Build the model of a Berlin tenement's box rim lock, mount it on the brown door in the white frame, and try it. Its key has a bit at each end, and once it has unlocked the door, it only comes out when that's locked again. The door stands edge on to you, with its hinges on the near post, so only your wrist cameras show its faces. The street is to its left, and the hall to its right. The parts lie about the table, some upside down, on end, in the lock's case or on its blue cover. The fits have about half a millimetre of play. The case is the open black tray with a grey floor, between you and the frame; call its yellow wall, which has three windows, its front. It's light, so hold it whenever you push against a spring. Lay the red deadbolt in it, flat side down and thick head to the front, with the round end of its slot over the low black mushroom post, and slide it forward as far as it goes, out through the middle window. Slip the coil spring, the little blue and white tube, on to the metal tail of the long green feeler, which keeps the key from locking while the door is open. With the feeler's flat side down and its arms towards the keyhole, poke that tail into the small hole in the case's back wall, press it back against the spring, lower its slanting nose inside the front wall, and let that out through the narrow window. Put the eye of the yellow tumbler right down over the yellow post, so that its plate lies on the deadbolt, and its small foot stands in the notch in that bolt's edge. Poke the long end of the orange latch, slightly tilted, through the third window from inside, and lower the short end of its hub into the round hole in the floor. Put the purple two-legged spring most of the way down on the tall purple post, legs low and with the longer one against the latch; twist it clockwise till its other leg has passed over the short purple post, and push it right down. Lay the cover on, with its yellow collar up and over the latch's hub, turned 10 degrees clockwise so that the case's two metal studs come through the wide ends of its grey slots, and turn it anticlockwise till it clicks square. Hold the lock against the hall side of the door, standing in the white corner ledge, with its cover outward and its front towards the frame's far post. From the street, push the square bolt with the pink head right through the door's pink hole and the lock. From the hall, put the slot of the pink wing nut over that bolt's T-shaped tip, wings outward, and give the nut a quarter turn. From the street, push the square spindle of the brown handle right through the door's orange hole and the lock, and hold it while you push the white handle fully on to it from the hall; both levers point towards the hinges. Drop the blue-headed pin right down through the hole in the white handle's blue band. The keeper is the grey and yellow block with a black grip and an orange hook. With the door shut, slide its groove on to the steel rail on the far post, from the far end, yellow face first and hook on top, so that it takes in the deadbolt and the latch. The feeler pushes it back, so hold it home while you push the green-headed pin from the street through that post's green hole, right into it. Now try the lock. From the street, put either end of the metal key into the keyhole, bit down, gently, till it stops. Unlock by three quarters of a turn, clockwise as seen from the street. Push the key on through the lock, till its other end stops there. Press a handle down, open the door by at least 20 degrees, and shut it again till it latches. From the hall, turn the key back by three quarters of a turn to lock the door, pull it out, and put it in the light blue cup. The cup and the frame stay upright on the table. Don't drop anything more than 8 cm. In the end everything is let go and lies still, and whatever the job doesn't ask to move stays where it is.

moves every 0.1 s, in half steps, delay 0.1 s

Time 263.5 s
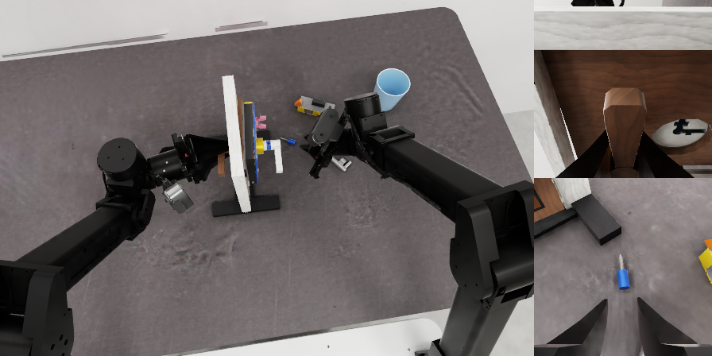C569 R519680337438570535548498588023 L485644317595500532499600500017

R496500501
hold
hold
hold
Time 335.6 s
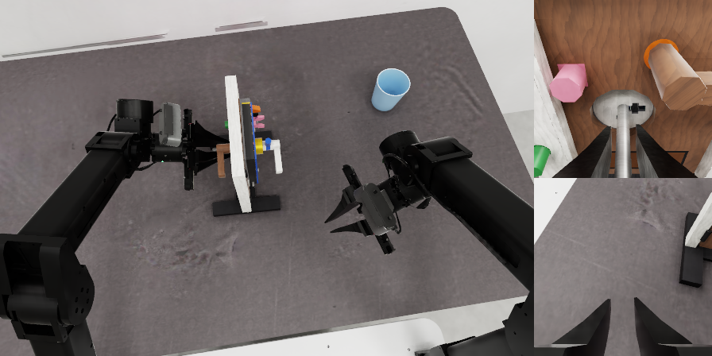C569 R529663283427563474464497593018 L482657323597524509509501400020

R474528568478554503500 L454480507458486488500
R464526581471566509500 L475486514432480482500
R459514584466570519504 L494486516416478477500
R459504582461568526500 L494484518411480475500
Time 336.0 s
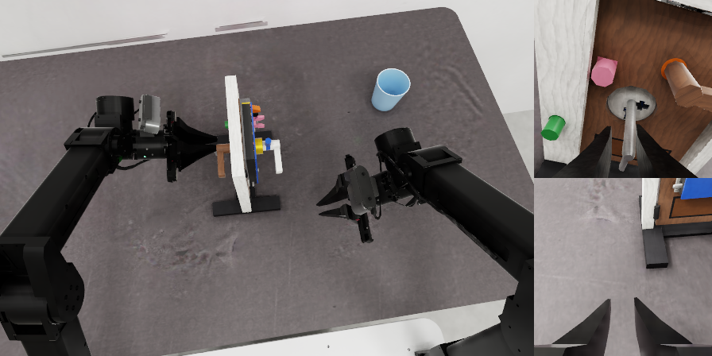C569 R525668295421561491497510599018 L475654324597519512518471406020

R463490575459564533505 L492480516411482475500
R465482568458558537500 L487476515411482475500
R466470556455550542505 L487480514411486475500
R468464547453544544500 L489478513413488472500
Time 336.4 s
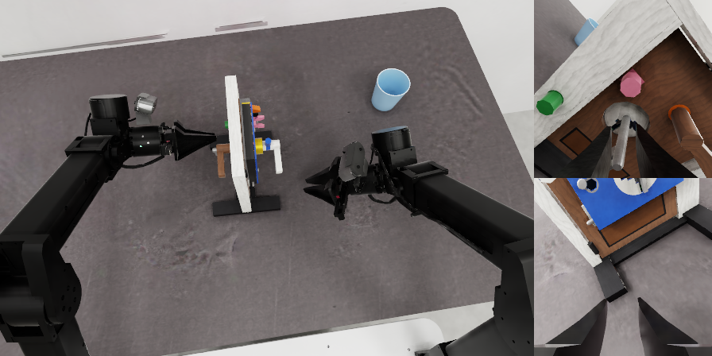C569 R518668308412546511531538587024 L473651327598512515518423439020

R473454533450536549500 L488484509412492470504
R477448524451530551500 L488486509414494468500
R482442509449522552500 L487490505413498472500
R484440500448516550500 L486500501408500479500
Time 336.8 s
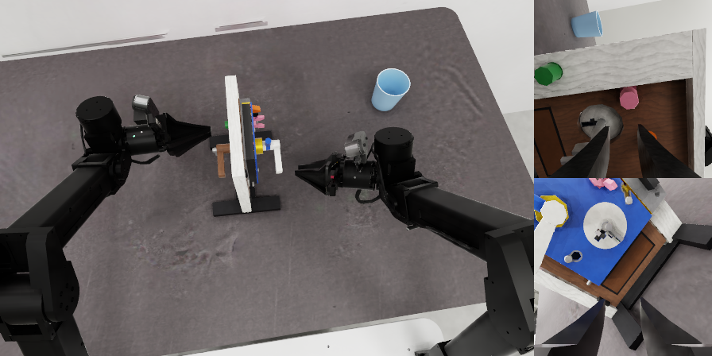C569 R514662313406526521533571561027 L471649328599502516503400491023

R488438484448506550500 L487508499404502485500
R492438475448500548500 L487518497404502487500
R496442468453496543500 L486528493404502487500
R498448467459494535500 L485530491404502487500
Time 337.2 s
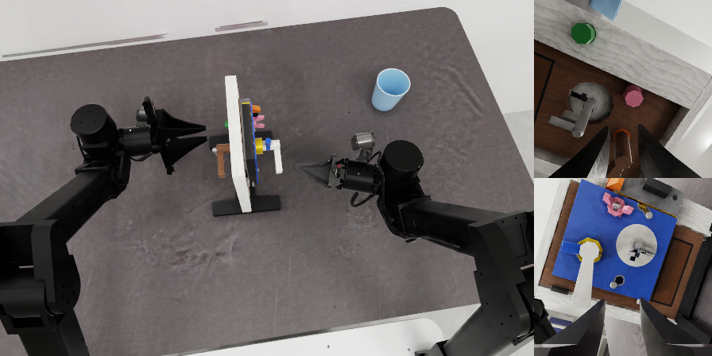C569 R512652311402505522512594531027 L469650327599501513494413548023

R486464477475494523500 L486530487404502489500
R474474488485494516500 L488530484404502489500
R480486495494498508500 L490528486413504491500
R494492501 L490524486426502492500
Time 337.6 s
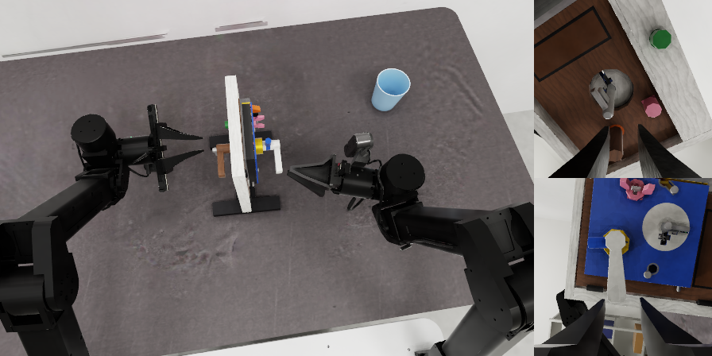C569 R509647307402495517498599514027 L467655324599501510491456589023

R501494504 L506518492449500494500
R501494504 L522512497468500496500
R501494504 L521504503487498497500
R502494501 L512504505
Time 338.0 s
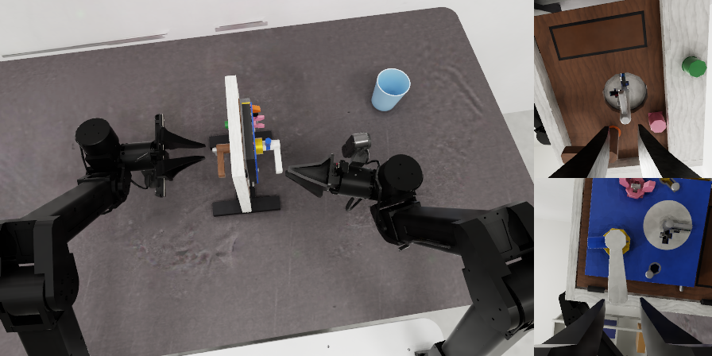C569 R509647307402495517497599513027 L468657321600501508493484598023

R502494501 L499506506
L498506507
L498506507
L498506507
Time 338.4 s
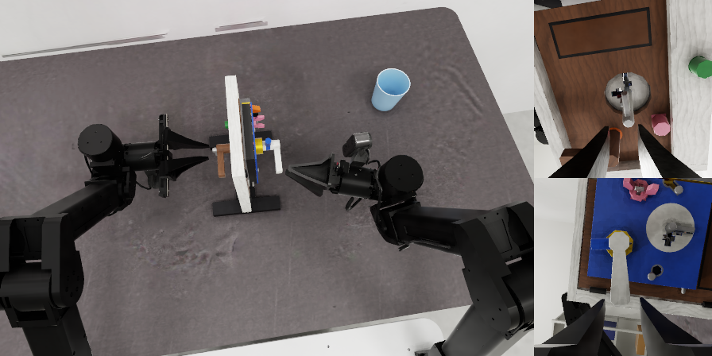C569 R509646307402494518497599514027 L470657321600501507493485599023

L497504505
L499502502
hold
hold
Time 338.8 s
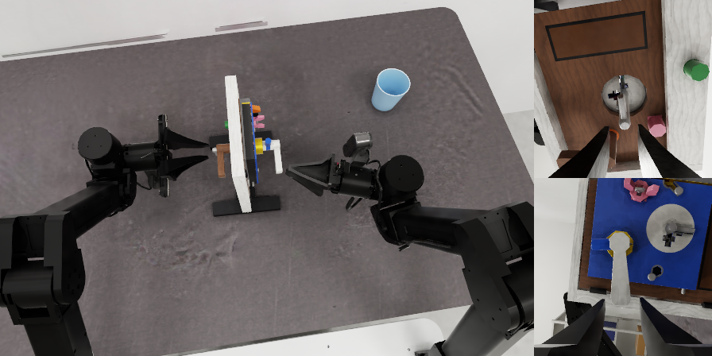C569 R509646307402494518497599514027 L469658322600500509491486599023

hold
hold
hold
hold
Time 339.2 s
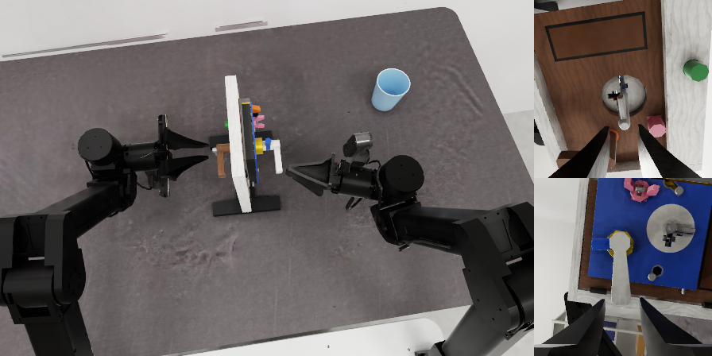C569 R509646307402494518497599514027 L469658322600500509491486599023

R490498500502498501500 L507500502500502502500
R480496503506496501500 L515500502
R478498503 L517500502
R482504502 L519496502
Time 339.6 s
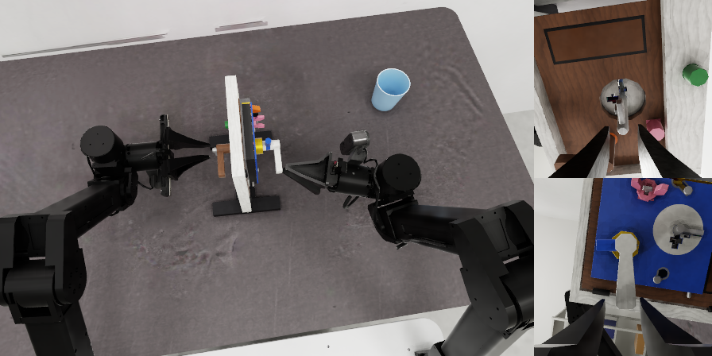C569 R508645307402493517496599516027 L470658322600501509491486599023

R484506502 L515490501
R484504502 L513490501
R490506502 L508492500
R495506503 L504492501
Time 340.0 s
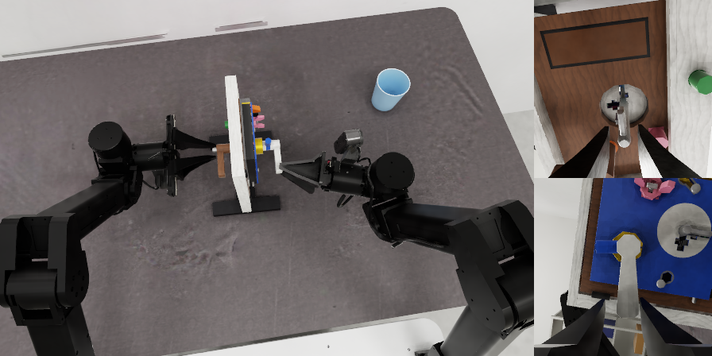C569 R505644307402493516496598517027 L473659322600501509492487599023

R497506503498500499472 L502490500504502499477
R498506500498500500472 L502490500504502499477
R498506500500500500484 L502492500502502500489
R498504500500500500484 L502494500502502501491
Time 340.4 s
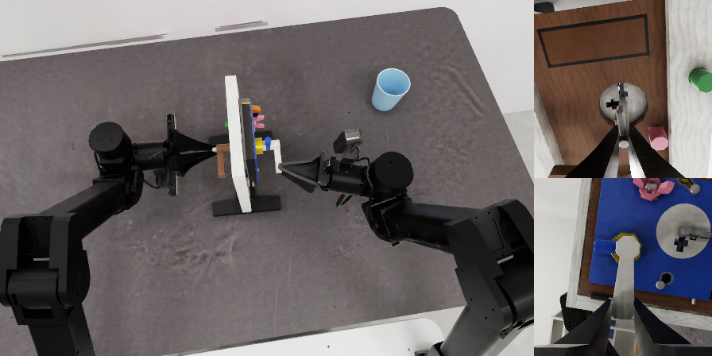C569 R505645308402493516496598517017 L474658322600501508492486599009

R498504500498500499484 L502496500502500501492
R498504500 L501496498502500500492
R498504500
R498504500 L500496500
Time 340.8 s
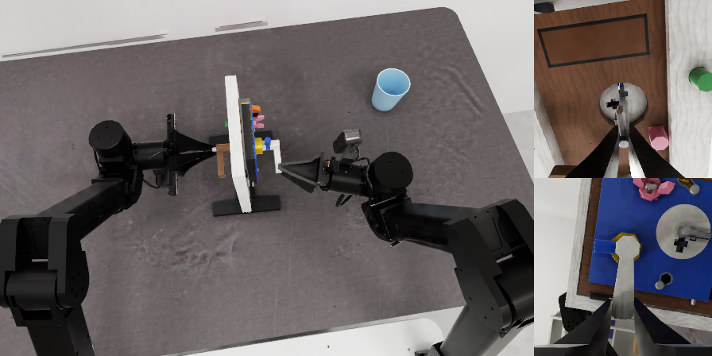C569 R504645308402493516496598517017 L473658322600501508492486599009

hold
hold
hold
L500496500
L500494500
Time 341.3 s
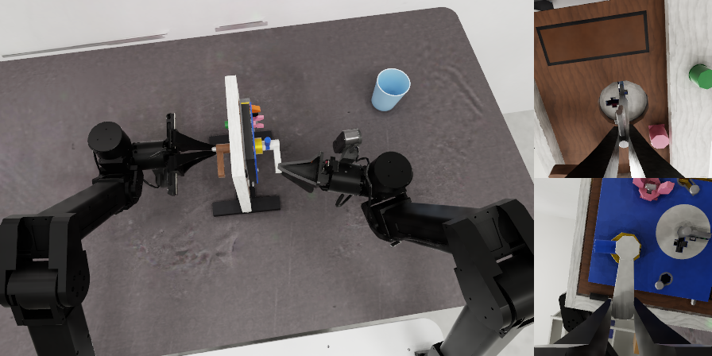C569 R504645308402493516496598517017 L473658322600501508492486599009

L504496501
L511496501
L515496501
L517496502
L516496500
L515496501
L500500500
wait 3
L500500500498500500492
L500500500496498499492
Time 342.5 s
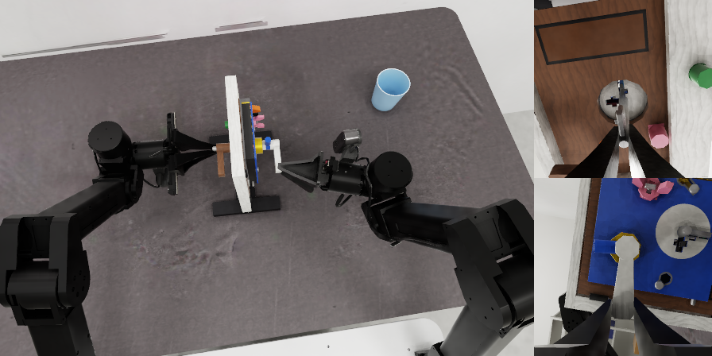C569 R504645308402493516496598517016 L474658323600501508492485599009

L502500500500498500492
L502498500506500501492
L504498501496500501492
L505498503485500499492
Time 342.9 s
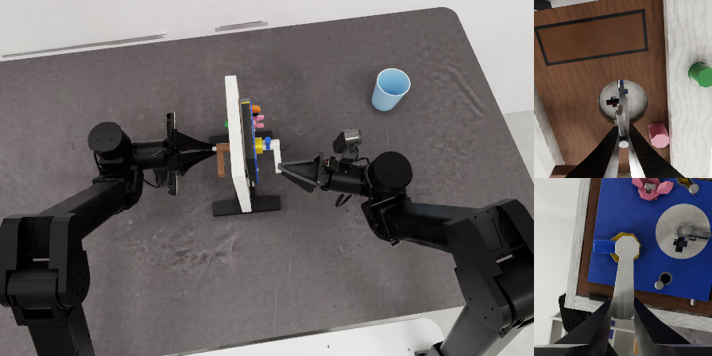C569 R504645308402493516496598517016 L474658323600501508492485598009

L504500501494500499492
L506502501510498500492
L508502500504498499492
L508500500489500499492
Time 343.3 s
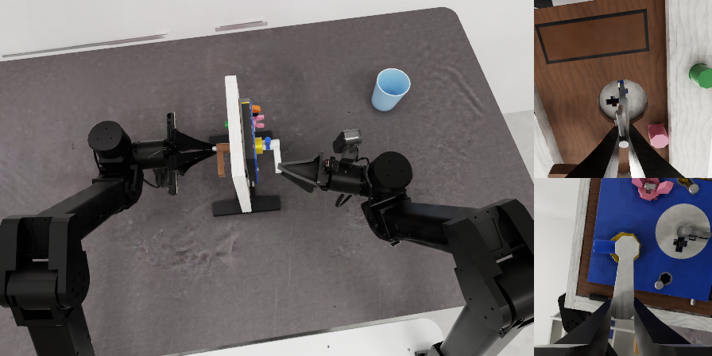C569 R504645308402493516496598517016 L474657323600501508492486599009

L508500500496500499492
L511500501509500502492
L515500502506500501492
L519502502496500501492
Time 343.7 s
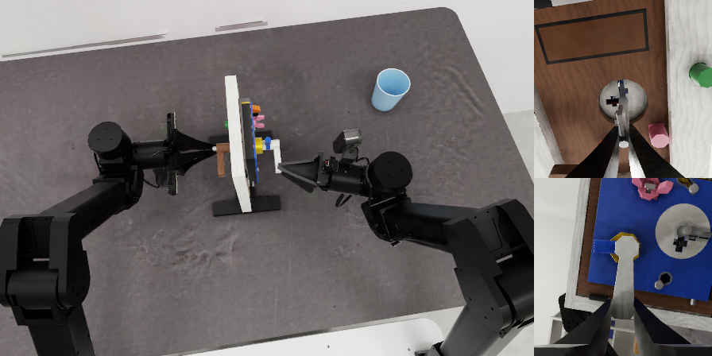C569 R504645308402493516496598517016 L474657323600501508492485599009

L517500502
L500500500500500500492
hold
hold
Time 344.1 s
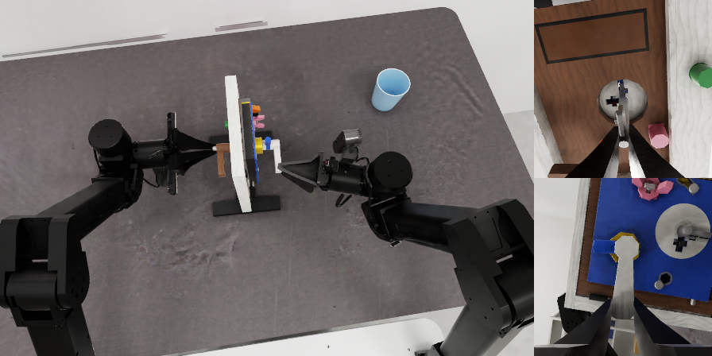C569 R504645308402493516496598517016 L474657323600501508492486599009

hold
hold
L502500500498500500492
L500500498496500499492
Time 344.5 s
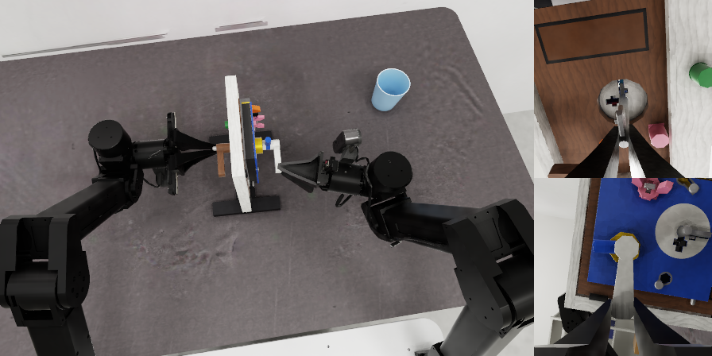C569 R504645308402493516496598517016 L474657323600501508492486599009

L502500500500500500492
L504498499508500500492
L504498501498500500492
L505498503483500498492
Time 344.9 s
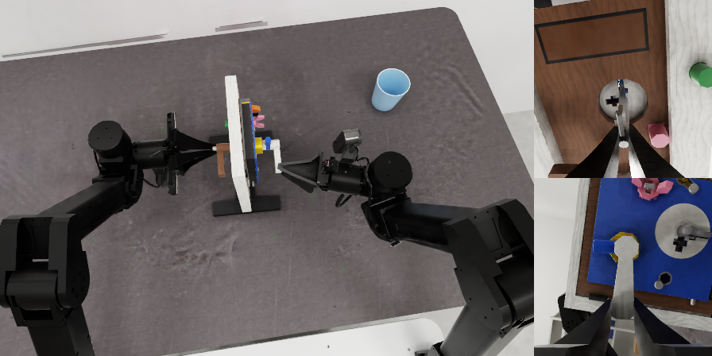C569 R504645308402493516496598517016 L474657323600501508492485599009

L506500501494500499492
L506502501513500501492
L508502498504500501492
L508502498485500499492
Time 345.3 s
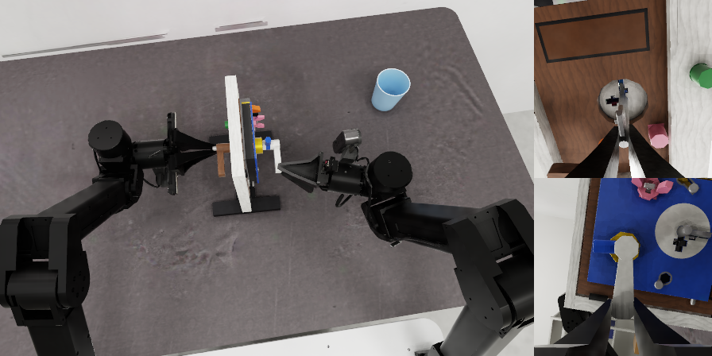C569 R504645308402493516496599517016 L474657323600501508492486599009

L510502500494500499492
L510500500511500501492
L515500501508500500492
L519500502496500499492
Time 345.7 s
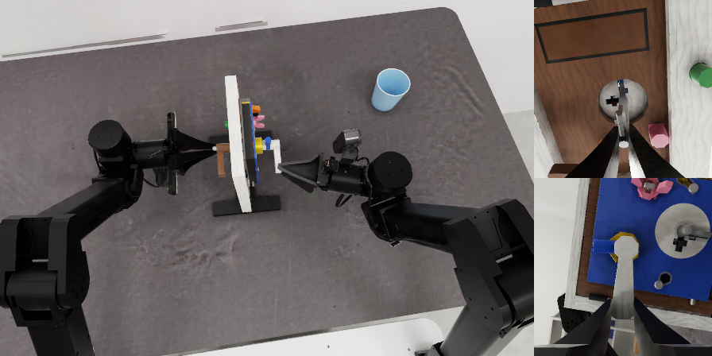C569 R504645308402493516496599517016 L474657323600501508492486599009

L519500502494498499492
L500500500500500500492
hold
hold
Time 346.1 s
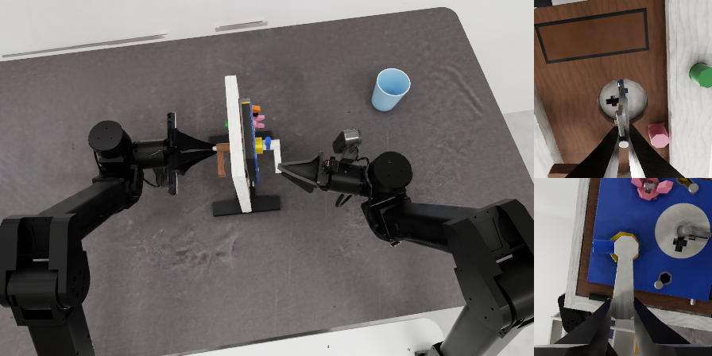C569 R504645308402493516496599517016 L474657323600501508492486599009

hold
L502500500496500501492
L500500500
L502500500502500500492
L504498499510500500492
L504496501496500499492
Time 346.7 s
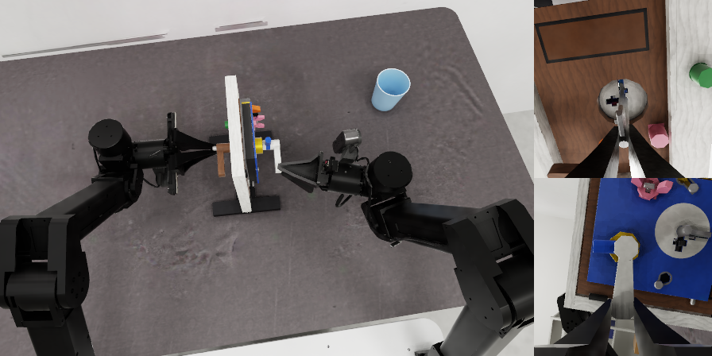C569 R504645308402493516496599517016 L474657323600501508492485599009

L505498503477500498492
L506500501492500500492
L506502499519500502492
L508504498506500501492
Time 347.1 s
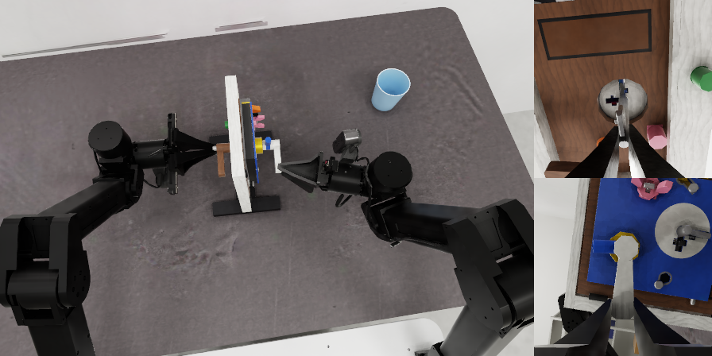C569 R504645308402493516496599517016 L474657323600501508492489599009

L508502498481500498492
L510500500494500499492
L511500501517500502492
L515500501511500501492
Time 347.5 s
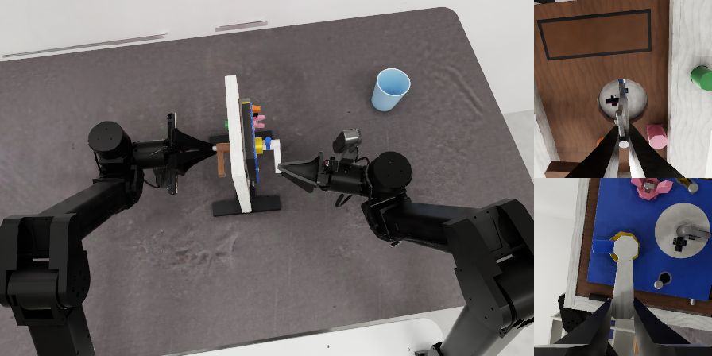C569 R504645308402493516496599517016 L474657323600501508492488599009

L519500502494500499492
L519500502490498500492
L519500502494498499492
L517500502
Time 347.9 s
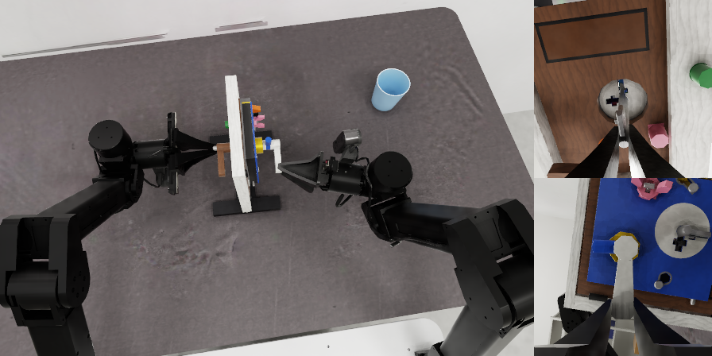C569 R504645308402493516496599517016 L474657323600501508492487599009

L516500500
L516500500
L516500500
L516500500
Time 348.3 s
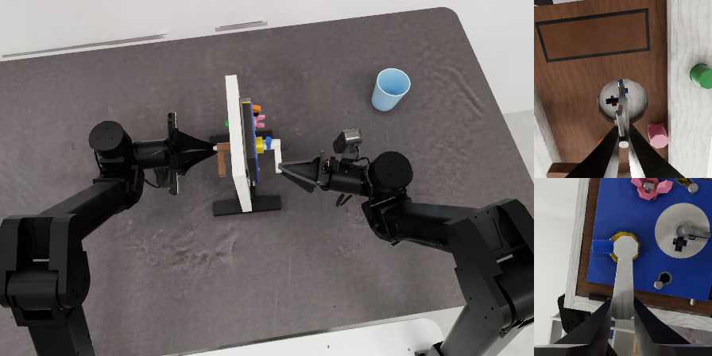C569 R504645308402493516496599517016 L474657323600501509491488599009

L516500500
L510500500
L504500499
L500500500498502500492
L502498500506502501492
L506498499515502501492
L506496501496500499492
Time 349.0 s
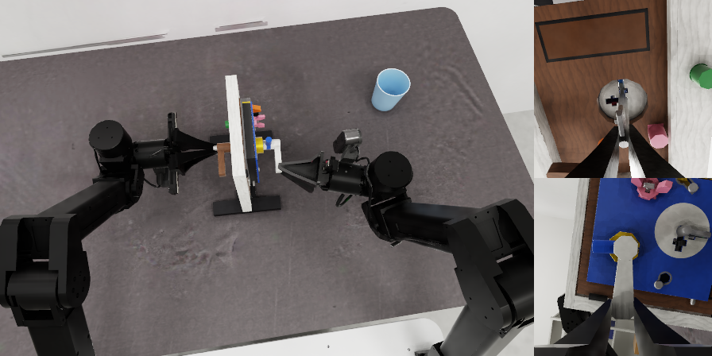C569 R504645308402493516496599517016 L474657323600501509492487599009

L505496503475500498492
L506500501492500500492
L508504498521500501492
L510504498506500501492
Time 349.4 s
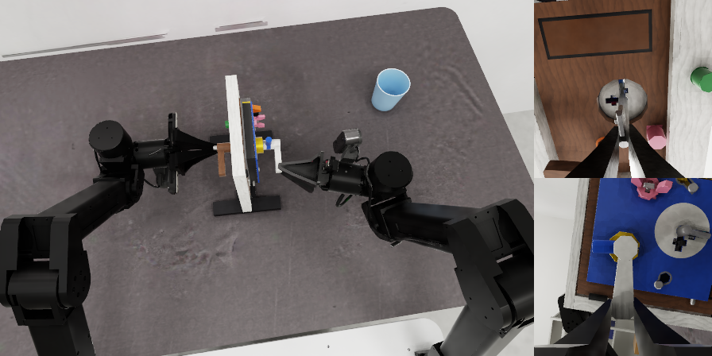C569 R504645308402493516496599517016 L474657323600501508492490599009

L509502496479500499492
L512502497492500500492
L513500501517500502492
L516500500513502501492
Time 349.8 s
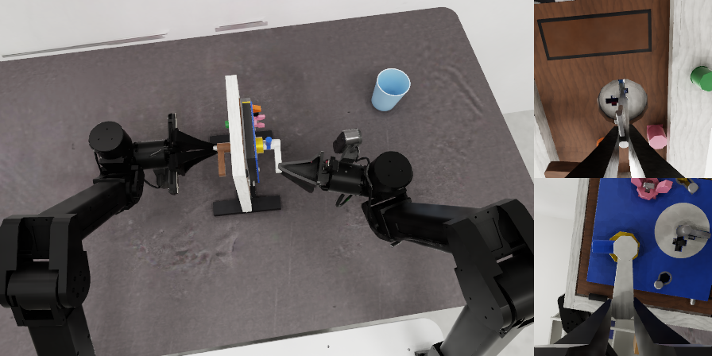C569 R504645308402493516496599517016 L474657323600501509491489599009

L521500501494502499492
L521500501490500500492
L520500499494500499492
L518500500
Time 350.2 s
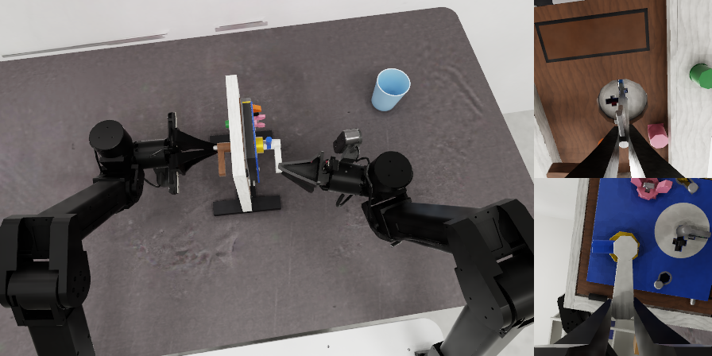C569 R505645308402493517496599517016 L474657323600501509492488599009

L518500500
L518500500
L518500500
L518500500
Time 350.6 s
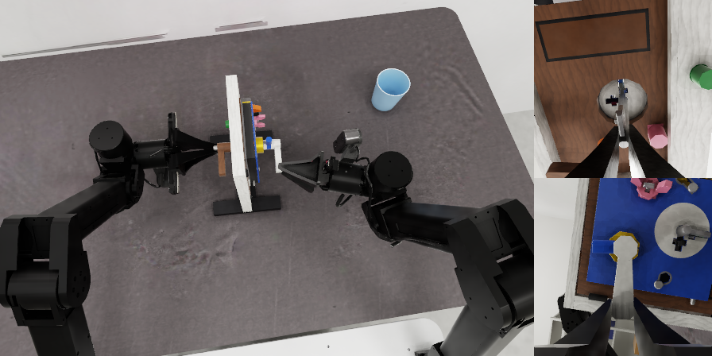C569 R505645308402493517496599517016 L474657323600501509491488599009

L518500500
L514500499
L508500500
L502500500
L501500498502502500492
L504498499511502501492
L506494499521502503492
L506496501496502501492
L507498502468500497492
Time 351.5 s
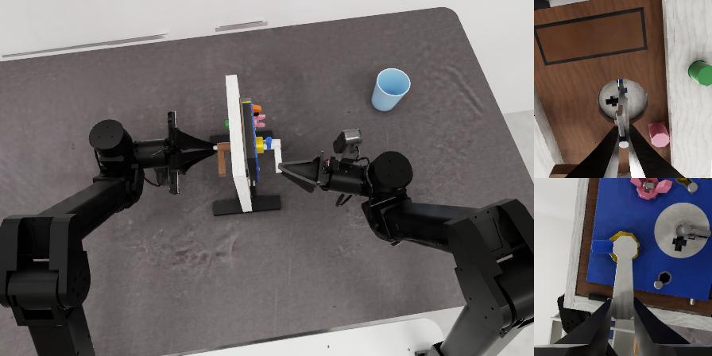C569 R505645308402493517496599516016 L474657323600501508492484598009

L506502501489500499492
L508504498525500502492
L509502496508500500492
L511504495475500498492
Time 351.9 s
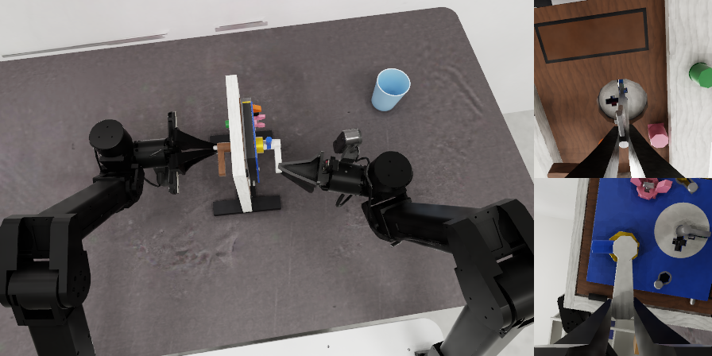C569 R504645308402493517496599516016 L474657323600501508492486599009

L512500497492500500492
L513498501523502502492
L516500500515502501492
L523500501494500499492
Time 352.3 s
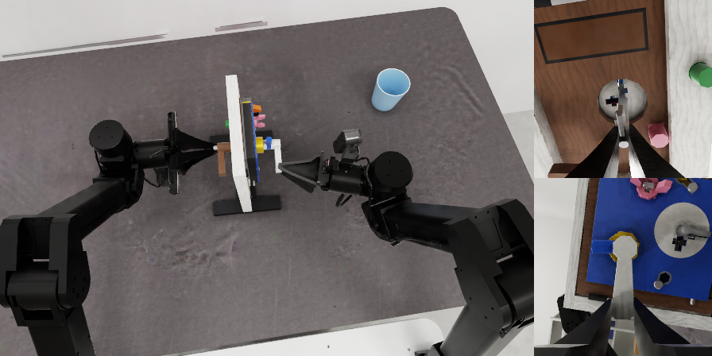C569 R504645308402493517496599516016 L474657323600501509492485598009

L521498501489500499492
L521500501492500500492
L520500499
L520500499
